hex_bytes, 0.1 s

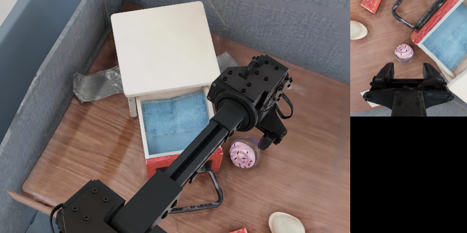R 103 654 279, -2 100 1, -78 -2 62, 52. Camera 755, 0 91 41, 100 0 0

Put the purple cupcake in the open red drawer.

8027F28237FF7F584D004
